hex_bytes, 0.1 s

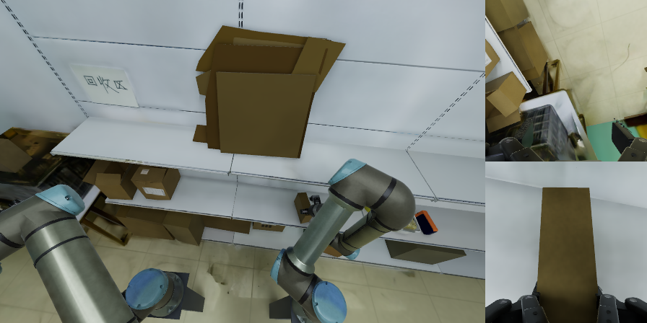R 442 1083 516, -4 91 42, 100 0 8, 51. L -655 552 197, -41 88 23, -46 2 -89, 87. Camera 1184, 2 76 65, 100 -3 0

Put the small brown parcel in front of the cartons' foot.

8007F47B580C7F47EADDD80080080080080080000D
